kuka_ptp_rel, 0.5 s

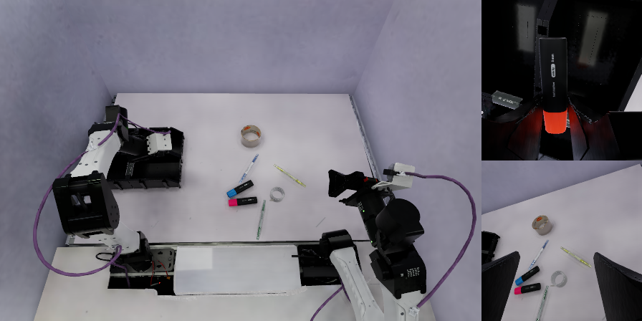R joints 9 12 54 -49 6 22, 140 -288 331, 99 4 -10, 0 -93 -36, 82. L joints 7 89 68 -50 24 88, 343 315 123, 33 -36 -87, -95 -15 -29, 26. Camera -179 10 955, 51 -3 -86, -3 -100 2

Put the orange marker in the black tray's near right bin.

L: PTP_REL {A1 -0.54, A2 4.70, A3 -5.78, A4 9.72, A5 0.03, A6 0.71}
L: GRIP(0.0)
